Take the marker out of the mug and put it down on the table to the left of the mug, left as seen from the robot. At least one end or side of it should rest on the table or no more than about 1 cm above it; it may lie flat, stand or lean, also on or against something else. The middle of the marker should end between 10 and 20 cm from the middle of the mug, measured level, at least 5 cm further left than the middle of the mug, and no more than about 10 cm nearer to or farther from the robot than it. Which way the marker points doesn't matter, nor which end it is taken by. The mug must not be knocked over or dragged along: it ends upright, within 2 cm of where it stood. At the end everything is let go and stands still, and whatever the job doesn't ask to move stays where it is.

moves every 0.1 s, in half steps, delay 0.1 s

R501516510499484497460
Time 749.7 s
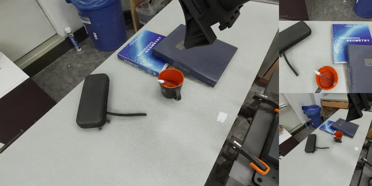C554 R525564329443569544562502578075

R501532520501470496460
R500546529499456494467
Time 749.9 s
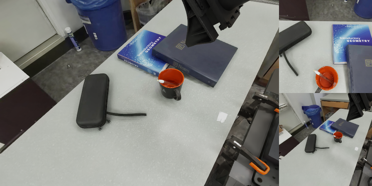C554 R526564331440568542558501581029

R495564528497448491489
R491578520495440487508
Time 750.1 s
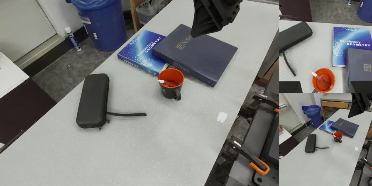C554 R526567335438570536550500587029

R490580515493436488500
R491576513495436489500
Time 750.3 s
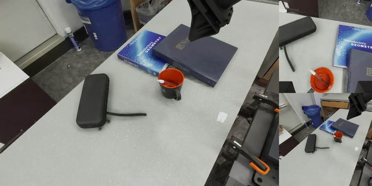C554 R526571337436572528541500591028

R494572513496436492500
R494566513497436493500
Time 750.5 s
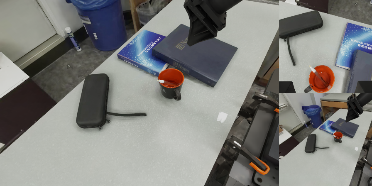C554 R526577339435573519528501596028

R494560513497436493500
R493558510497436493500
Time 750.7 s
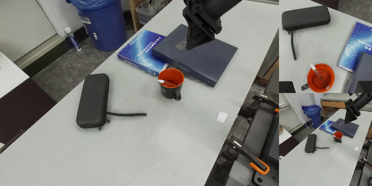C554 R525582343434574507511500599028

R494560506496438492500
R497566501493438493500
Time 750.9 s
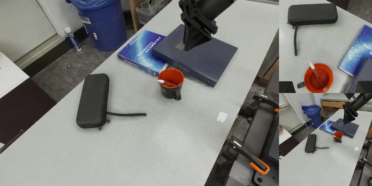C554 R524585345434575500500500600028

R498568499493440493500
R504550491492456494500
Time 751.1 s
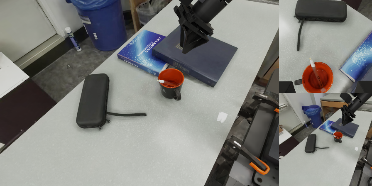C554 R523590347437577489483500599028

R502546487492460494500
R501540484493462496500
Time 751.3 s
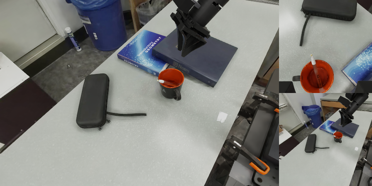C554 R523592347438577484477501597028

R497542491493464496500
R502540487492472494500
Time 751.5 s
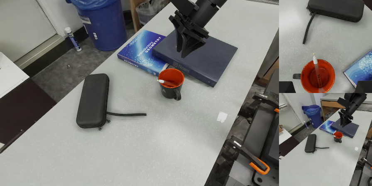C554 R522594348440577480468500595028

R503536481490478493500
R502530479491482496500
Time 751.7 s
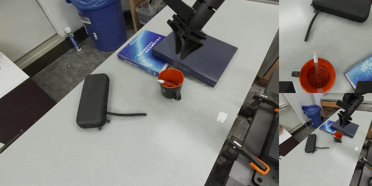C554 R522596348442578477463501593028

R498528482491484496500
R497532483491484496500
